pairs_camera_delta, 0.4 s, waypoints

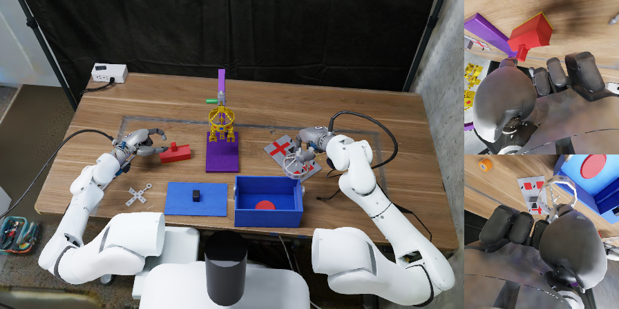R 215 5 1306, -35 52 78, -11 80 -59, 18, tips 13 -146 236, 16 -175 240, 17 -136 140, 37 -141 133, 51 -143 120. L -247 -39 1503, 73 22 65, -24 -81 54, 33, tips -38 142 238, -36 183 239, -8 145 143, 13 145 141, 30 153 122. Camera 1292, 1 -59 -81

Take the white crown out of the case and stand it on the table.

R: position x=+63 y=+9 z=+18 rotation rx=+0.1 ry=+1.7 rz=+2.6 grip=-18 thumb thumb_x=+0 thumb_y=+0 thumb_z=+0 | L: position x=+0 y=+0 z=+0 grip=+2 thumb thumb_x=+0 thumb_y=+0 thumb_z=+0 index index_x=+0 index_y=+0 index_z=+0
